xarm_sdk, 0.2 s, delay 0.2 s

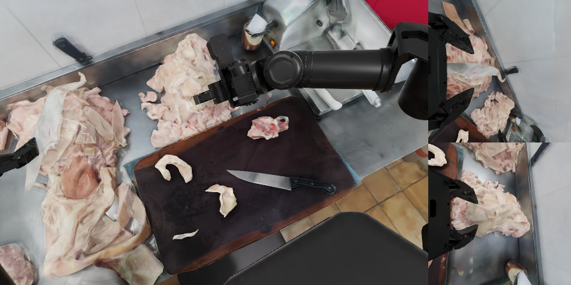R 566 -121 105, 51 14 -85, 5 -99 -13, 66. L 601 378 216, 68 -42 -60, -54 -84 -2, 95. Camera 173 46 807, 32 -15 -94, -42 -91 0
right.set_servo_cartesian([566.4, -120.7, 105.3, -171.5, -30.9, -1.3])
right.set_gripper_position(591)
left.set_servo_cartesian([601.4, 378.0, 216.0, -178.3, -53.4, -33.8])
left.set_gripper_position(850)

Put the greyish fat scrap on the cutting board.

right.set_servo_cartesian([569.6, -118.7, 98.4, -171.5, -30.8, -1.2])
left.set_servo_cartesian([601.4, 378.1, 216.2, -178.4, -53.4, -33.7])
